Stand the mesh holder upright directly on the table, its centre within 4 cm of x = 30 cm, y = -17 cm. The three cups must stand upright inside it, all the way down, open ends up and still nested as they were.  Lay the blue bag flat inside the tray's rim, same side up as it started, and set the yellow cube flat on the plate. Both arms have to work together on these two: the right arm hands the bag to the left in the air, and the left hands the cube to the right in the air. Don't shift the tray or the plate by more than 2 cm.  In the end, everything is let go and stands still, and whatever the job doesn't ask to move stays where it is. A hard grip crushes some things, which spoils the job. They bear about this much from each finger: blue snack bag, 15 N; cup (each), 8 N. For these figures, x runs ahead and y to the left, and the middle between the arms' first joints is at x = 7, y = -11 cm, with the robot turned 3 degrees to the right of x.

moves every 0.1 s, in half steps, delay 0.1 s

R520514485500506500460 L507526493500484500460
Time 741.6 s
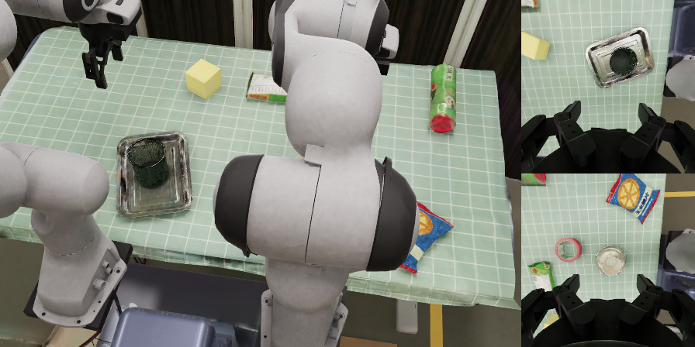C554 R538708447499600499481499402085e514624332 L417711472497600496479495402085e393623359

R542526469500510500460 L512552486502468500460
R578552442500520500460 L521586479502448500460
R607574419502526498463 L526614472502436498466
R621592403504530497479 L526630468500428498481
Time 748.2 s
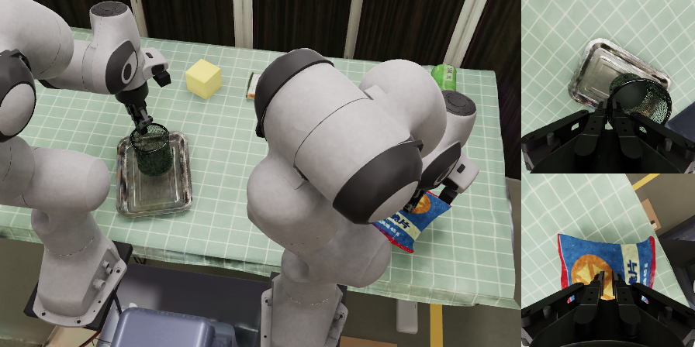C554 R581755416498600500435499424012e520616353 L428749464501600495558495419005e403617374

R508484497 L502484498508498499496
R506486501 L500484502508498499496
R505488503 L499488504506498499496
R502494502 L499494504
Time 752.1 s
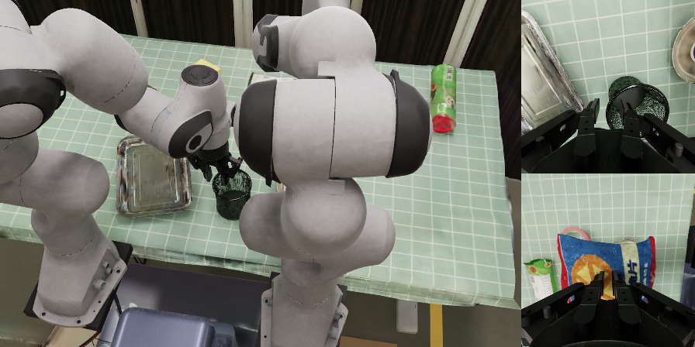C554 R531728463503600499481500402012e520616355 L473763439502600499595498469032e415617384

R409502593501482508500 L488368544494498462500
R409502593501482508500 L482376569493496436500
R409504593501484508500 L480394582490496419500
R414504588501484508500 L480424584486496409500
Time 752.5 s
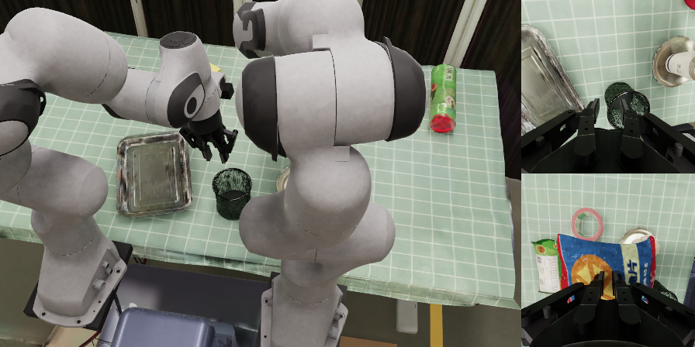C554 R519728475504600499492500400012e520615366 L473749448519598494594480472032e408617377

R419504581499486508500 L484446581482494408500
R440504560499490508500 L500458583480494406500
R460504540499496508500 L521462588480494404500
R475504522499498508500 L538464604479494402538
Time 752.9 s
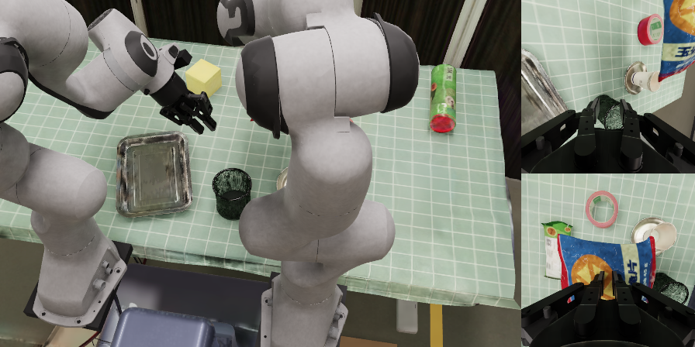C554 R510728484503600500499500400012e520615375 L467741461560579487577439480032e401616384

R482500513499500506500 L546466620481494400538
R483498509501500506500 L550472632481492400536
R483498509501500506500 L551476640483490399523
R483498507501500506500 L550482632486490409511
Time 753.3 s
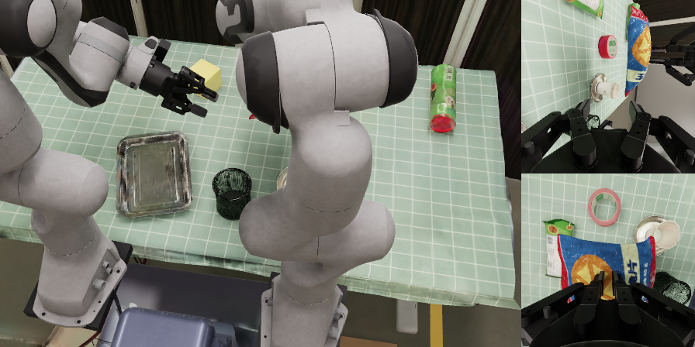C554 R510728485503600500499500400012e520615377 L470736472587547482546412491059e403616406

R487500506 L548484620492490416500
R493502505 L539484587499492441500
R499504504 L531480560505494463500
R502504502 L526470539509494478500
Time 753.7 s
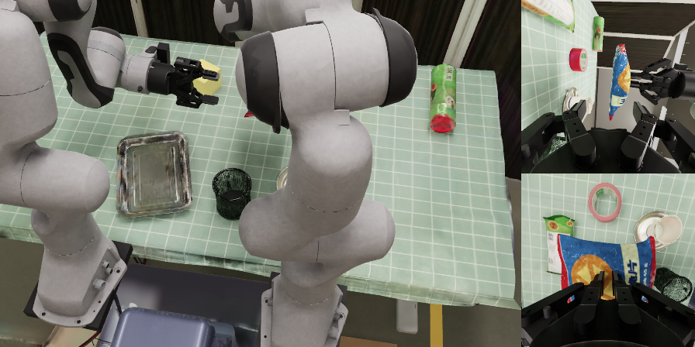C554 R507728486500600500498500400012e520615378 L474738487598507482508400505070e406628438

L524454527512494486500
L521448521512492488500
L521450517512492488500
L518456510511494490500
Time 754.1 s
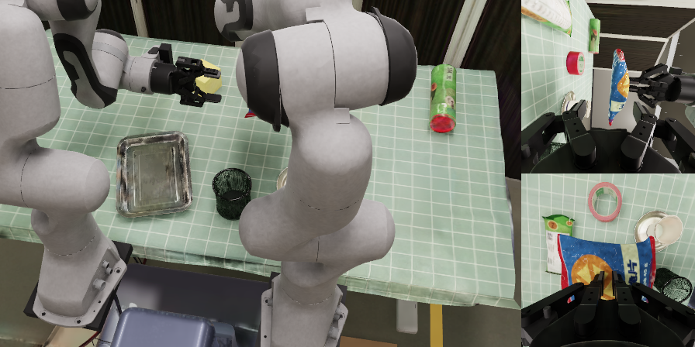C554 R507728486500600499499499400012e520616378 L474738490598503483504400505070e406632443

L512470502509496495500
L508484497
L501494494
L497502492
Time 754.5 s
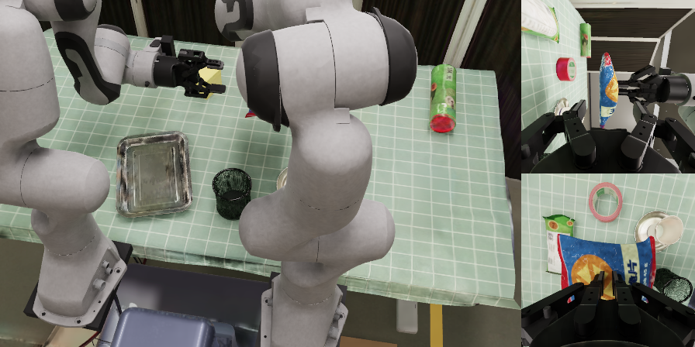C554 R508728486500600500499500400012e520616378 L477732492599500485500400499070e407630441

L495506493
L495506497
L496506501
L497504505
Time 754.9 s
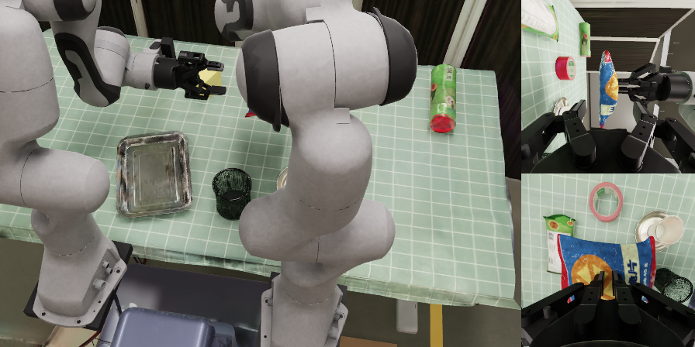C554 R508728486500600500499500400012e520616378 L477733491599499485499400500070e407630440

L497502505
L499502504
hold
hold
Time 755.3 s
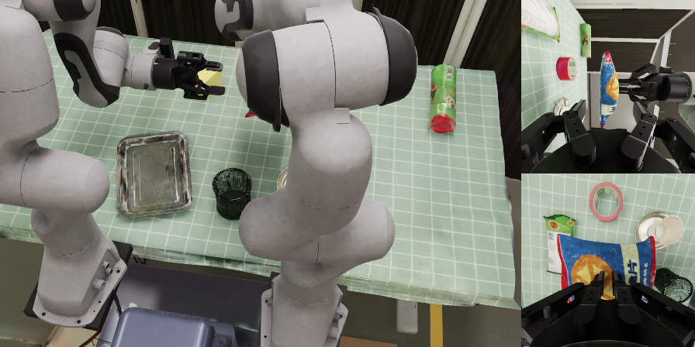C554 R508728486500600500499500400012e520616378 L476733491599500486500400500070e407630440

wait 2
L530502496
L557506487
L590506482
L614506475
L616504475
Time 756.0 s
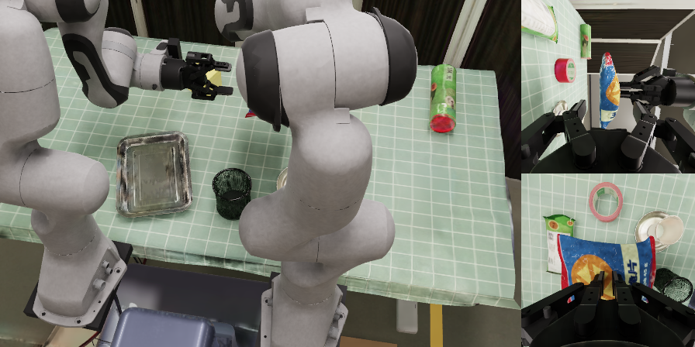C554 R508728486500600500499500400012e520616378 L481733491599500487500400499070e409630440

L608504478
L569504488
L536502499
L511502508
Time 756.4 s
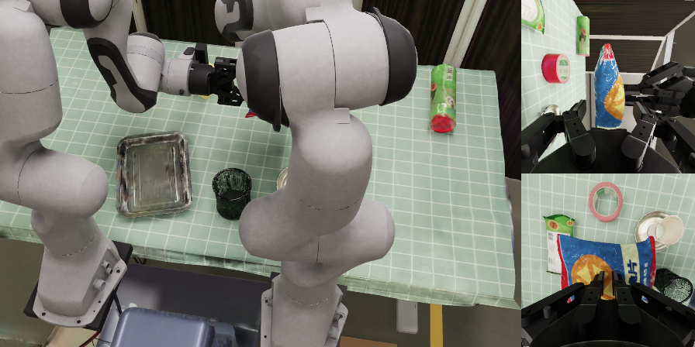C554 R508728486500600500499500400012e520616378 L498734486599501485501400500070e414630438

L500502512
L500502512
L502502512
L501502510
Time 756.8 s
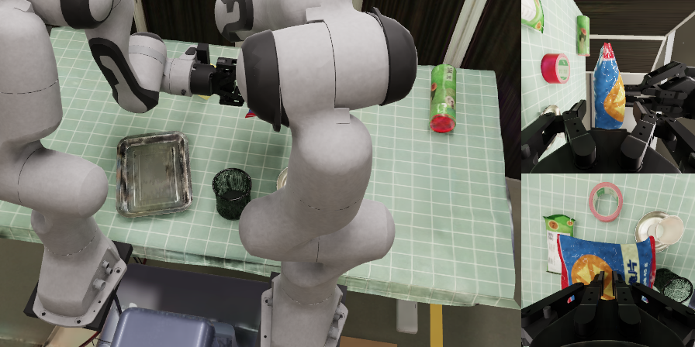C554 R508728486500600500499500400012e520616378 L499734486599501485501400500070e414630438

L503502506
L504504501498500498460
L504506499498500498460
L504506499498500498462
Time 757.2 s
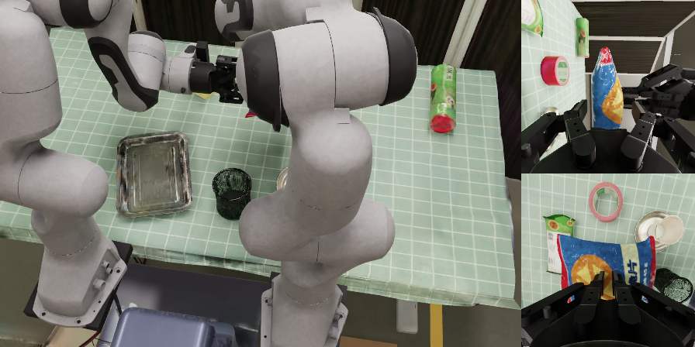C554 R508728486500600500499500400012e520616378 L499733487599501486500400499067e414630438

L502506500498500498477
L504500499500502498492
R496502499 L504498499
R496500501 L504496501
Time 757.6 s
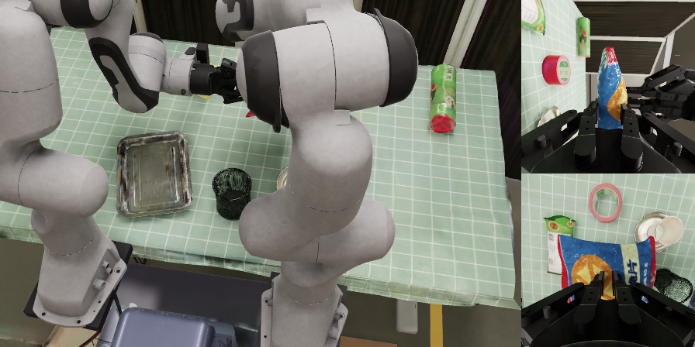C554 R508728486500600500499500400012e520615378 L499734487599501486501400500029e414630439

R494500501 L502496502
R494500501498498500512
R494500499498498500512
R494500499498498500512
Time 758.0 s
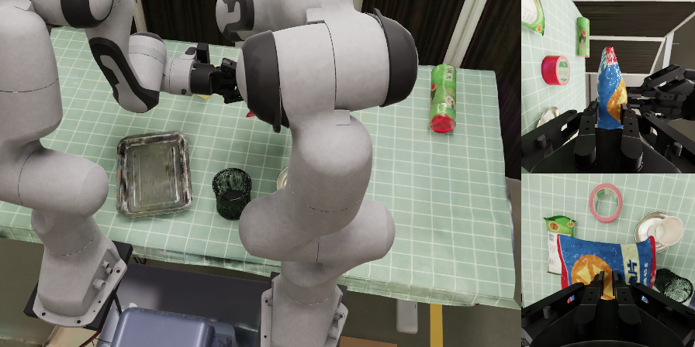C554 R508728486500600500499500400018e520615378 L499734487599500486500400500029e414631439

hold
R502470502 L497500496
R506438501 L497500494
R513424478498502500500 L497500494
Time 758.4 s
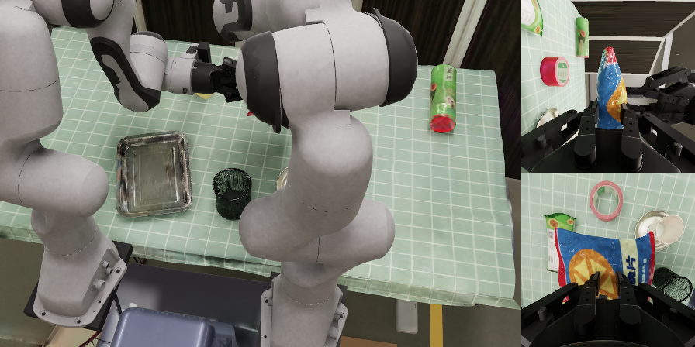C554 R507728486500600500500500400024e520615378 L500734488599500486500400500029e414631440

R519418453500504500500 L495504495
R529444425 L471506484499498508500
R536472406500506500500 L448508473500496514500
R542498391500508500540 L406512455499494522500
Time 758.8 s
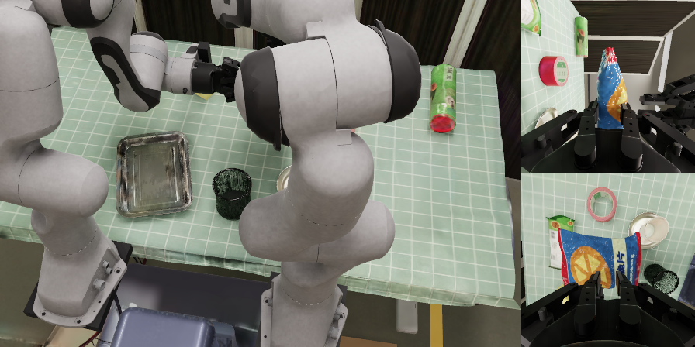C554 R507717481500600500499500400024e520615369 L499734488599500486500400500029e414630439

R544512386500508498540 L373508438502492530500
R543524384500508498540 L352498427503490536500
R544530386502508500540 L344488420506488538500
R541552395502510500536 L346486416506488538500
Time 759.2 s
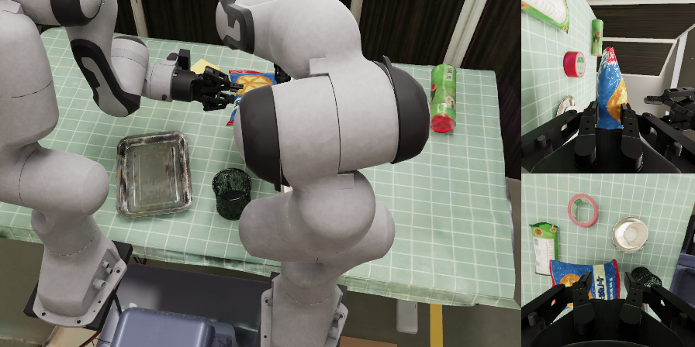C554 R511719466500600498495498400055e520616354 L485739483599511489512401501029e409626434

R540572405504510499524 L350490413504490538500
R534602428506510499511 L354502415501488536500
R529622447506510499500 L358514418499488536500
R525638462504512499500 L365530421499488536500
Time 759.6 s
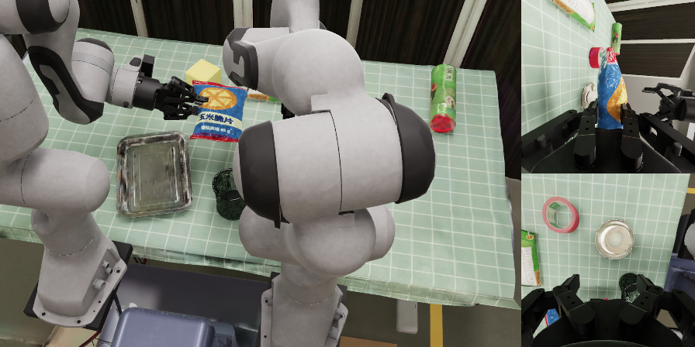C554 R514730453500600498492498400085e520618345 L464741473596529493529404499029e402619418

R522644472502512500500 L369542422499488536500
R518638483500512500500 L378556427499486536500
R515628492498512498500 L382564431501486534500
R510590500496510499500 L397564436503490532500
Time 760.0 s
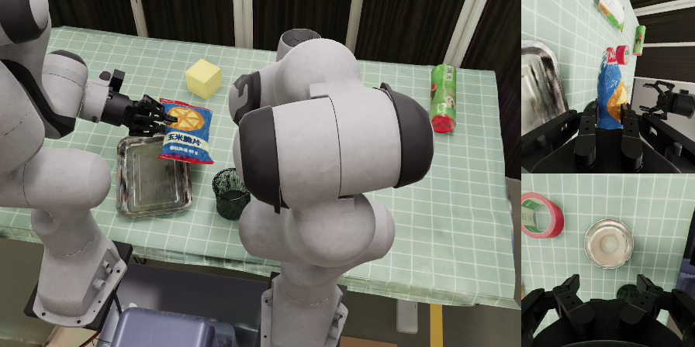C554 R517749446499600501489501401085e520617350 L445749465589545498545411501029e398616408

R507556507496508499500 L411560445504492528500
R506526513498506498500 L441538458503496518500
R505510518500506498500 L467518471501498510500
R505502519 L483504480501500506500
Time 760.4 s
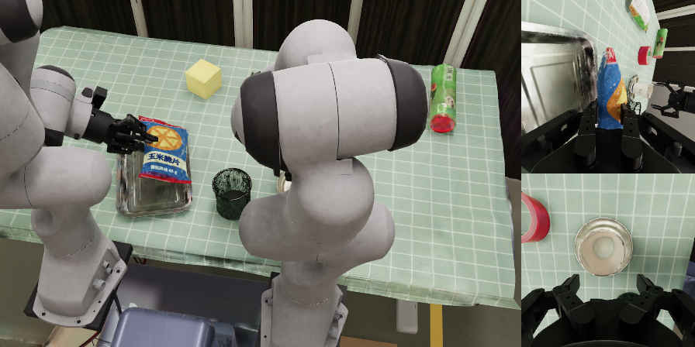C554 R517757445500600499487499401085e520615361 L434758459583555503555417503029e397616407

R505502518 L487500484
R506504513 L488500486
R505508509 L490500485
R503508504 L492498487
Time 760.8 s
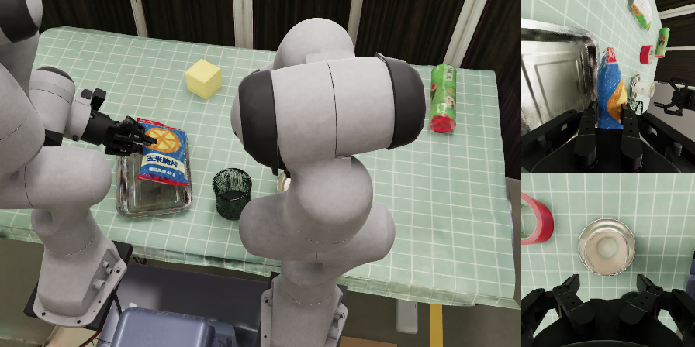C554 R517757447500600500485500401085e519615361 L433758458583556502556417502029e397616406

R502508502 L495494491
L497492494
L498492498
L500494500
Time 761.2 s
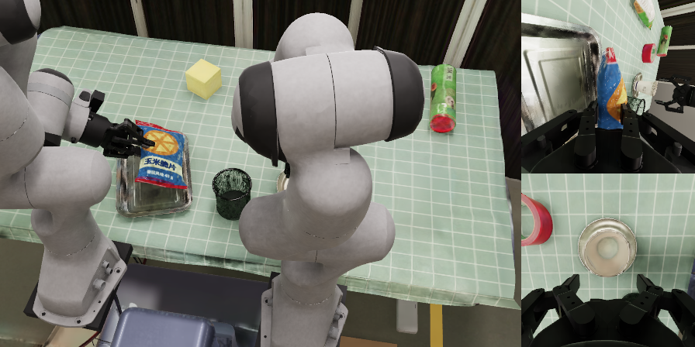C554 R518758447500600499485499401085e519615364 L432759457582557502557418502029e396616405

R502496500
R502496500
R502496498
R502496498
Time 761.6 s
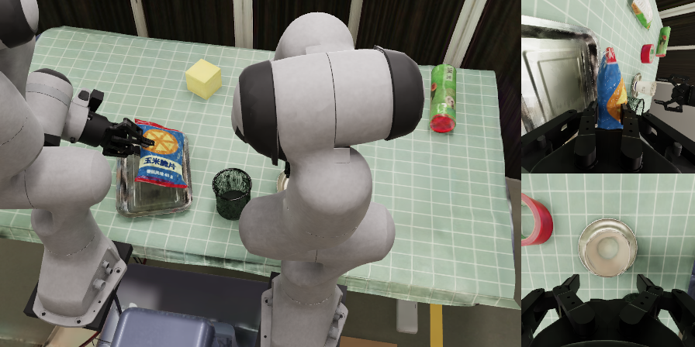C554 R518758447500600499485499401085e519615364 L432758457582557503557418501029e396615403

R502496498
R502496498
R502496498
R500508498 L500522502500498500500
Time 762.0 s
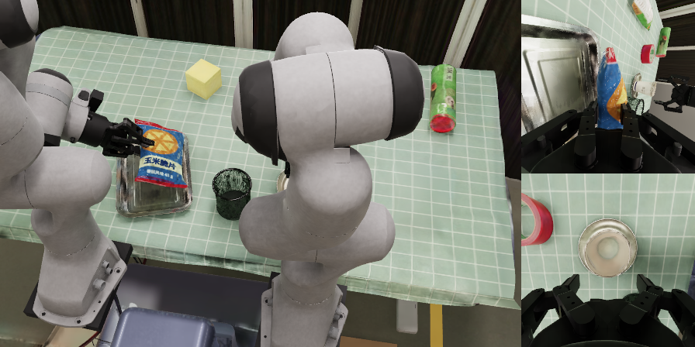C554 R518758447500600499485499401085e519615364 L432758457582557503557418502029e396615403

R500522498 L500542502
R502542498 L500552502
R505562495 L502560502
R519564491 L503556506
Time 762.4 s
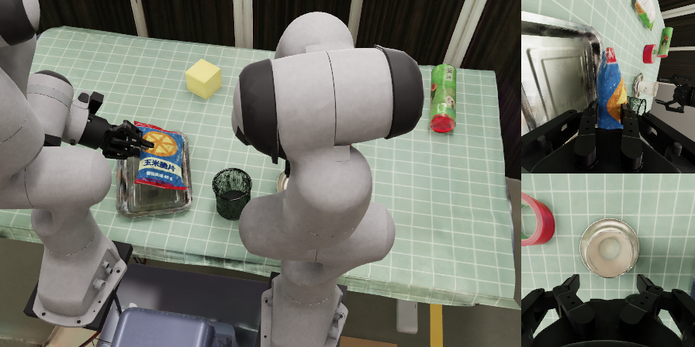C554 R518759448501600501485501401085e519615366 L431760456581558503558418502029e396616405

R533556489 L504550512
R545542489 L505538518
R551530490 L505530519
R540520494 L487528518503498504523
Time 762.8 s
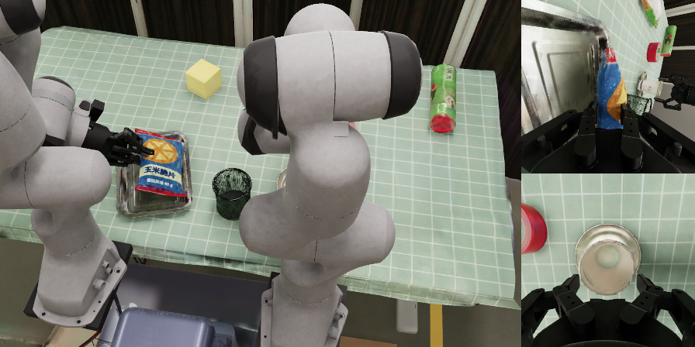C554 R521766447501600500484501401085e520615374 L431764454582558503558418503029e396617412

R525514494 L468532517503498510523
R512512496 L452536515502498516521
R503512495 L439540511501498520508
R503512495 L440538507500500524500
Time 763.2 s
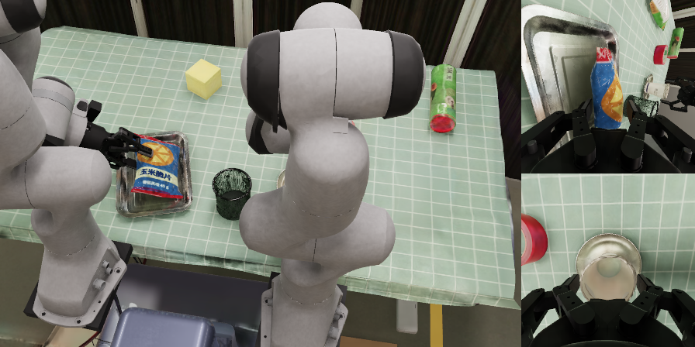C554 R526767446501600500483500401085e521615375 L428766455579561504561421504052e396617413

R503512495 L446534504500502528500
R503510495 L452522503499502531500
R501508496 L456510501497504533500
R500504498500498502480 L454482501498504525500
